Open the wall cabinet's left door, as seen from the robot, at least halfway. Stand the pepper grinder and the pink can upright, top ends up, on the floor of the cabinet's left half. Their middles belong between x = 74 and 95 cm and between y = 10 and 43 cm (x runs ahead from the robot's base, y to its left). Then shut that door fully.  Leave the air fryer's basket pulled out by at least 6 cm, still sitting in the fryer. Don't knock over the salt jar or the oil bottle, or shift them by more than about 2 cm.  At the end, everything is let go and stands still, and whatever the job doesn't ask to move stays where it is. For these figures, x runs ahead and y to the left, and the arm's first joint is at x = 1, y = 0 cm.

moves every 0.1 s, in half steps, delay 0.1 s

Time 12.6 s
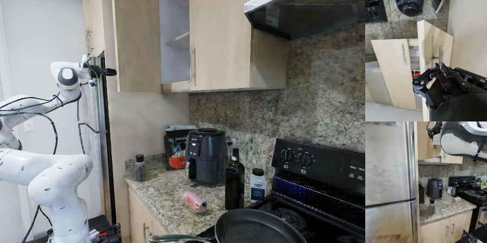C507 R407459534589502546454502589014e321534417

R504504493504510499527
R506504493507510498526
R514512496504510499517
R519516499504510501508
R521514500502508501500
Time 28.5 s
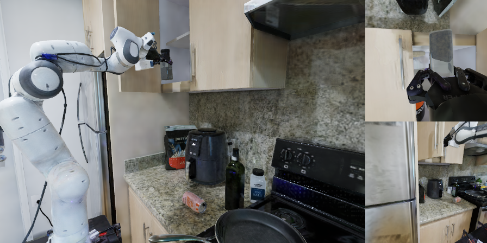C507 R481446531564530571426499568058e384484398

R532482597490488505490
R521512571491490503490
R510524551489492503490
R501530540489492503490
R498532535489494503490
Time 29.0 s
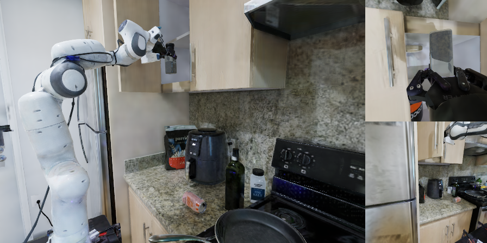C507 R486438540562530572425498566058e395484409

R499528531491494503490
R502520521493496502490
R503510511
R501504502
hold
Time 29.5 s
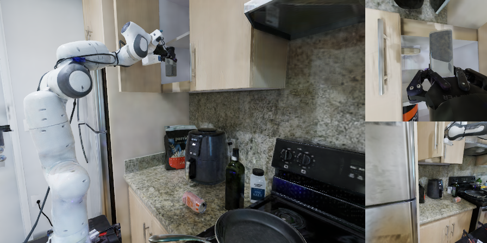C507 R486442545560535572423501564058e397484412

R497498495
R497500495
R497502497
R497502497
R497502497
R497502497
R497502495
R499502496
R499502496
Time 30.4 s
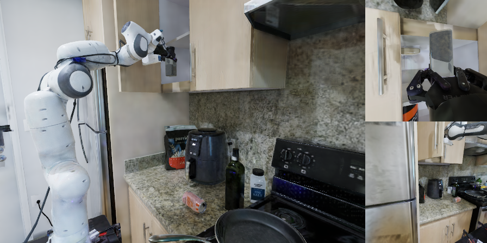C507 R485441545560535572423500564058e397484412

R499504498
R501504498
R501504498
R501504498
hold
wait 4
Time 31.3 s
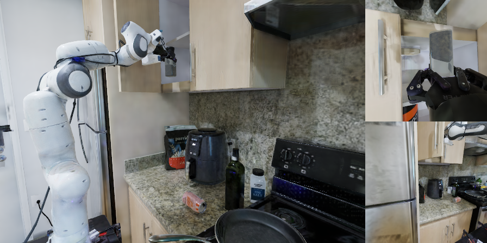C507 R485442544560535572423501564058e397484412

hold
R529500515
R554502530
R574504545
R589500560
R596494570
R597488573
R597488573
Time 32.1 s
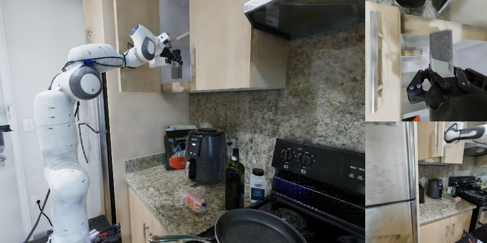C507 R496445550560536571423501564058e404486418

R592488569
R584488562
R566486551
R550490548
R539494545
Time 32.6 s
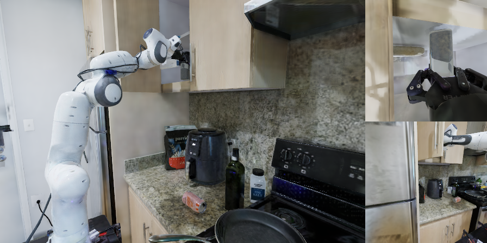C507 R510446559560536572423500564058e417492431

R532496541
R527498535
R524498530
R520504525
R515508519
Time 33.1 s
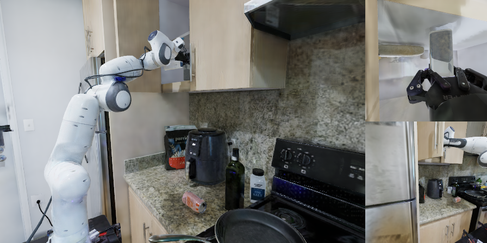C507 R514447563559536572423500563058e422496438

R511512514
R509510511
R507506511
R506504508
R507504506
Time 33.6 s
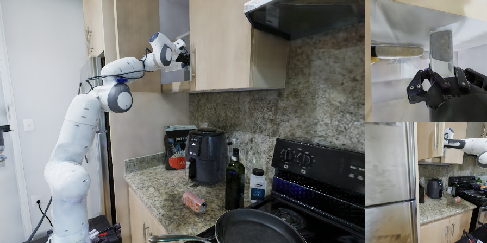C507 R515449565559536573422499563058e423497439

R507504506
R507504506
R507504506
R505504506
R505502506
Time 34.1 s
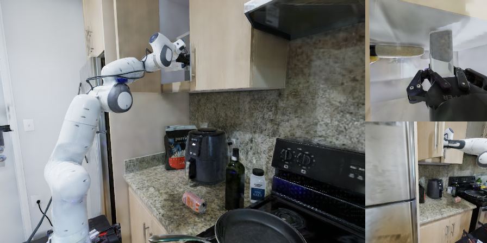C507 R515449565560535572423501563058e423497439

R503502505
R503502503
R503502503
R501502502
R501502502
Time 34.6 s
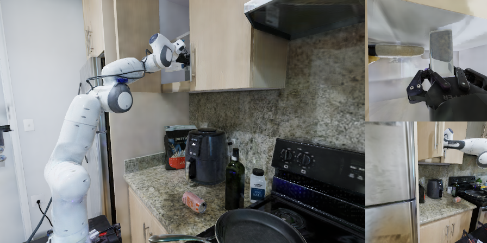C507 R516449565560534572423501564058e423497439

hold
hold
hold
hold
hold
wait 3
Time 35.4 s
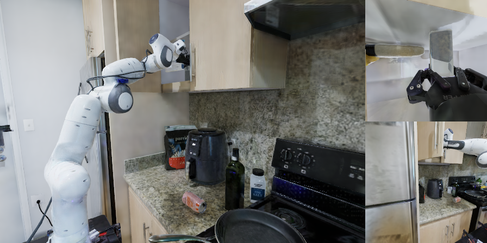C507 R516449566560534572423500564058e424498439

hold
R498502499500500500530
R498502499500500500530
R498502499500500500530
R499498498500500500522
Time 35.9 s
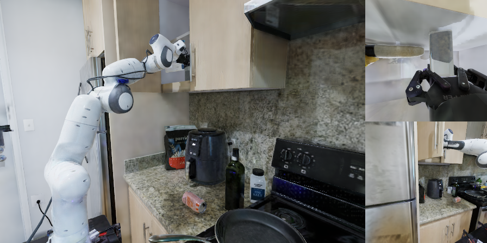C507 R516450566560535572423500564070e424498439

R495492494500500500513
R495490494
R495490494
R495492494
R497494495
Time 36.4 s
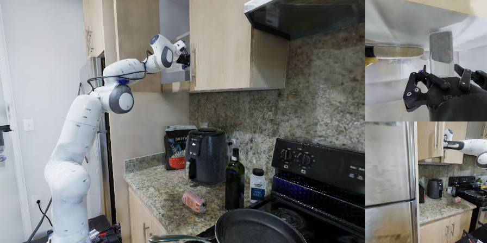C507 R516450566560535572423500564087e424498440

R497498495
hold
hold
hold
R483500478
R465498456
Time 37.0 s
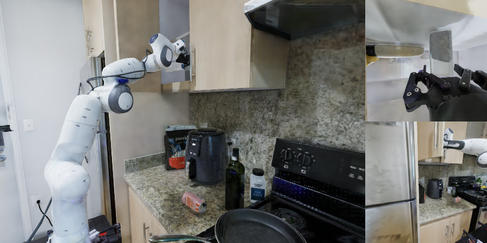C507 R516449566560535572423500564087e423497438

R446498434
R435500416
R430506406
R445514423
R447522424
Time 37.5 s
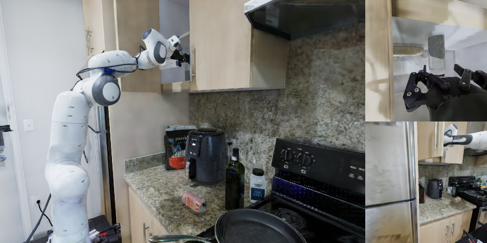C507 R507445556560535572423500564087e414490427

R447524424
R445524417
R458520431
R462530424499506502500
R467544421500508506500
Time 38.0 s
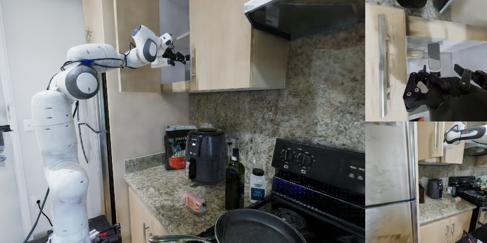C507 R497447544560536572423499564087e401484414

R467554415501512511500
R474544432503510509500
R482554434505514512500
R488568436504516516500
R495580434505520520500
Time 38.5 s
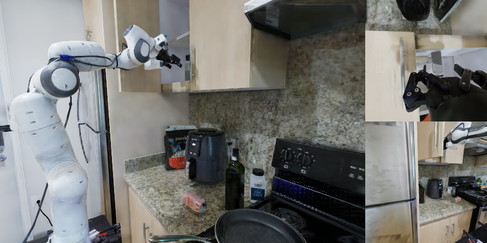C507 R492454533562540567428495569087e391483405

R497566447504516516500
R495568446501518517500
R494572444501520519500
R493580438502522521500
R494562450501518517500
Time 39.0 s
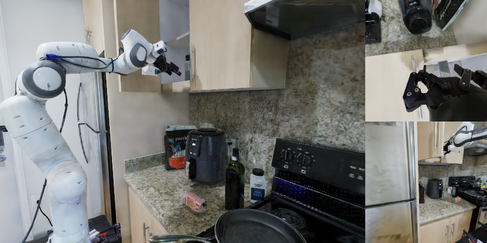C507 R492467523564548560438485577087e384484399

R494564448501520517500
R493568446501520519500
R494578442502524521500
R495562453502518515500
R495564453501518517500
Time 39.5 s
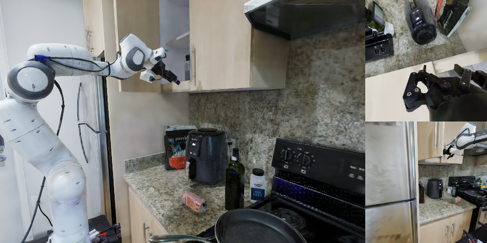C507 R491479514564556552450478584087e378485395

R498568449503520520500
R500576444502522521500
R498558456504518516500
R500560456503518518500
R501566454503520520500
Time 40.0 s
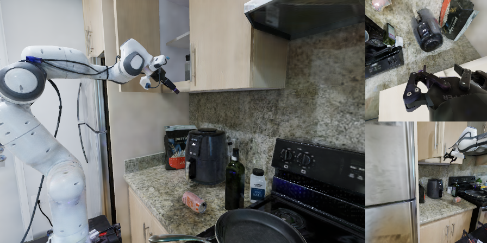C507 R492491505563564545464473589087e373487393

R505574447502522521500
R506556460503518518500
R508558459503518518500
R509564457505520520500
R513574450504522522500
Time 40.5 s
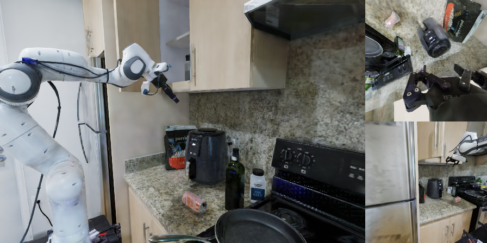C507 R493503497559572537479470593087e371488393

R511556462504516516500
R514556460503518518500
R516562459505520520500
R520570454504522522500
R516554465503516518500
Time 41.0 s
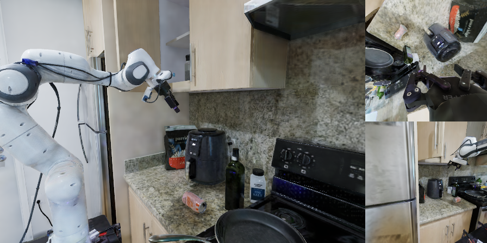C507 R495516488553579530495468595087e370488393

R522558467503518518500
R524562468505520520500
R532572463504522522500
R529558473505516518500
R531560472505518520500
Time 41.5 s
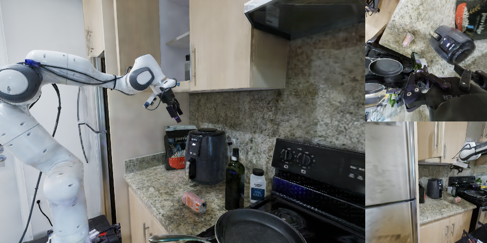C507 R498528480547585524510468594087e371487395

R532564470505520520500
R535572465503522524500
R530556476503518518500
R533558474505518520500
R531562472505520520500
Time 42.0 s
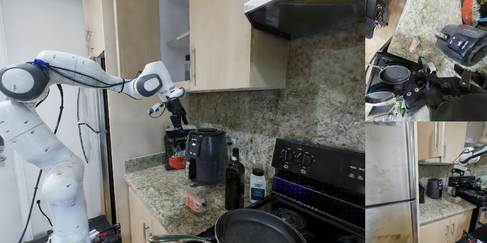C507 R503540473538590519525470592087e376486397

R535572465503522524500
R531556474503518518500
R533560474505518518500
R533564472505520520500
R537572465503524524500
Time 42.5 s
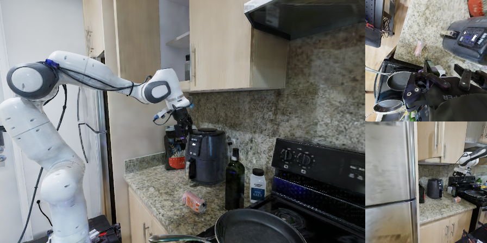C507 R507551466529595515539474588087e382484400

R533556474503518518500
R535558475505518520500
R536560475505520520500
R540568470505524524500
R537552480505520518500
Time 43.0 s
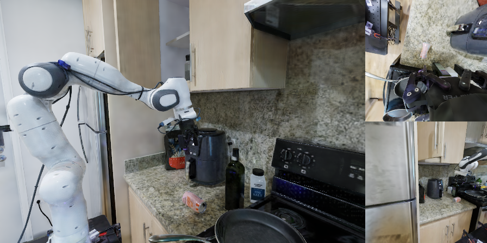C507 R510564458518598513553479582087e390484402

R538560484505520520500
R535566487503520520500
R534578485503522524500
R532562491503518518500
R529568494503520518500
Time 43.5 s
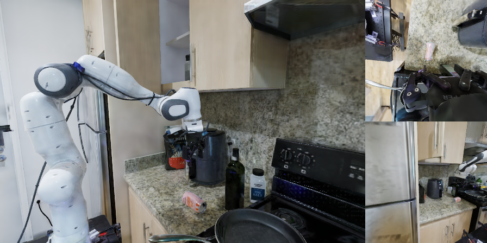C507 R514577453507599512564487575087e399484405

R525572499503520518500
R522580502505522520500
R522566504504518516500
R521560508504516514500
R519552512503514509500
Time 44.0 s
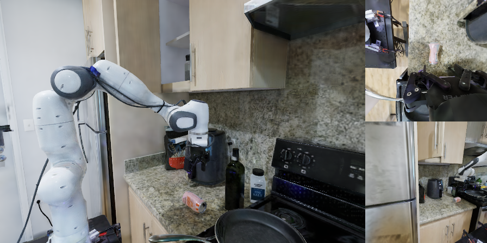C507 R514591451496599512573495568087e409485408

R519546514504512507500
R519540514505512506500
R521534514503510503500
R523528513503510503500
R523524513504508501500
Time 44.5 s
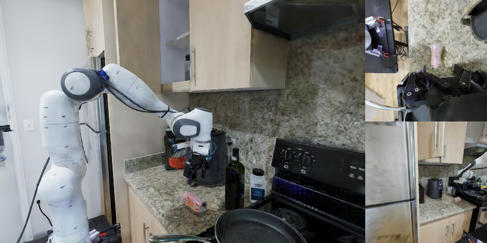C507 R513599452490599512577500564087e415486410

R523522513504508501500
R521522513504508501500
R521522513504508501500
R521518513504506499500
R522512511505506497500
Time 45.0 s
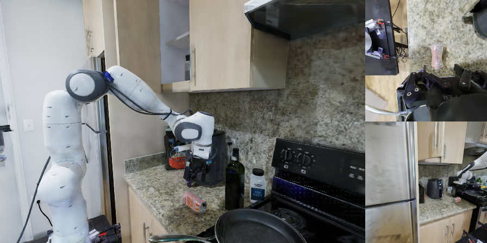C507 R513602452488599512578502562087e417487411

R524506511503504497500
R522504509503504497500
R522502509503504497500
R522504509503504497500
R519504508
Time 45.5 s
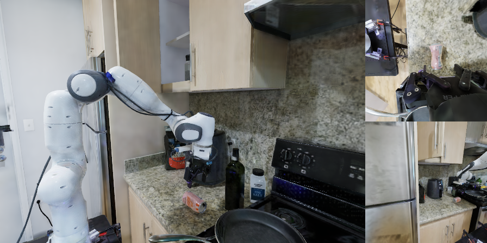C507 R514603453488598513579502562087e418487411

R513504506
R508502502
hold
hold
hold
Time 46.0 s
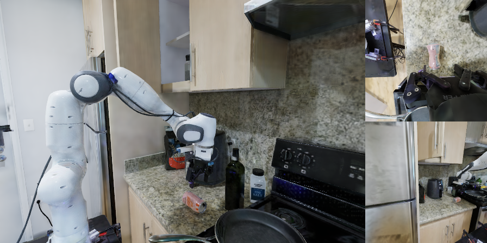C507 R516604454489598514579500561087e420488412

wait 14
R491528503500496500500
R484558506500494500500
R483568508500492500500
R485586510500492500500
R490590512501494498500
R497576512
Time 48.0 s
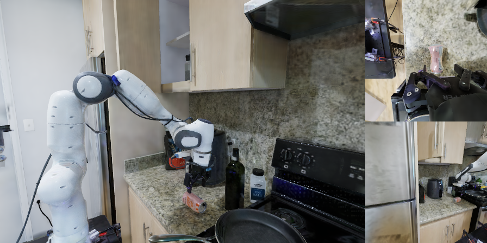C507 R513612455489598513578501562087e422489413

R499570510
R499560510
R499554510
R499550510
R501540511
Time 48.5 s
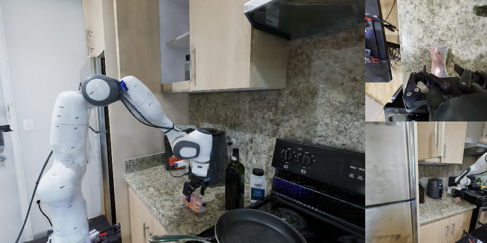C507 R512622456489599513578501562087e426491414

R502534509
R502530509
R502530509
R499532510
R499534510
